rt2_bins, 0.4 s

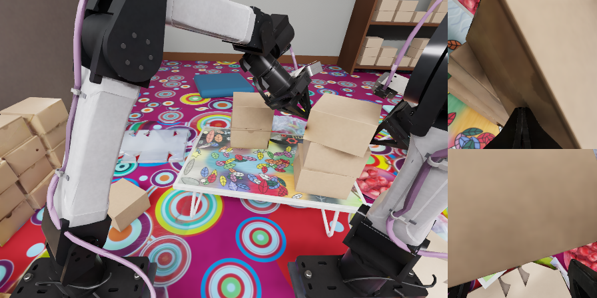R 223 -340 390, 58 25 -77, 63 -74 23, 72. L 285 -199 396, -16 -74 -65, -77 -32 55, 0. Camera -183 11 623, 82 -3 -57, -2 -100 2

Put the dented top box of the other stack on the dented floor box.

0 123 145 130 127 123 129 48 140 116 128 128 129 127 255
